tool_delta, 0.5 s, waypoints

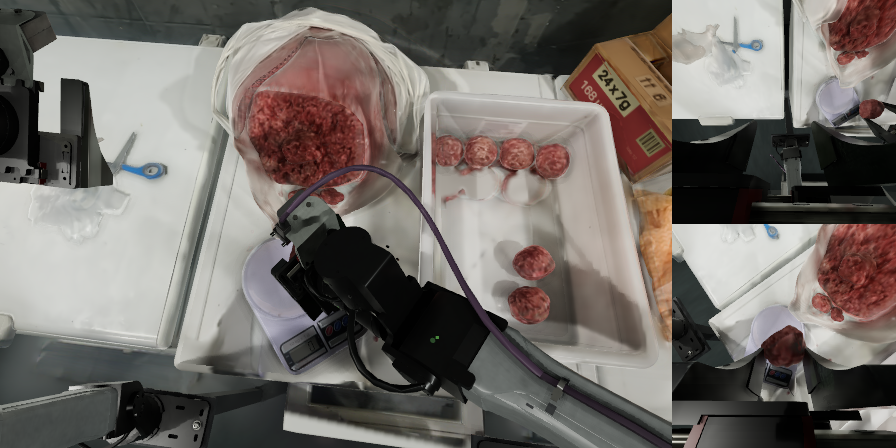R -38 530 149, -61 57 55, 68 1 74, 54. L -305 381 220, 8 88 46, 99 -2 -14, 87. Camera 691, 0 93 37, 100 0 0

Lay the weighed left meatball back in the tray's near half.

R478634381467501523496 L500500500
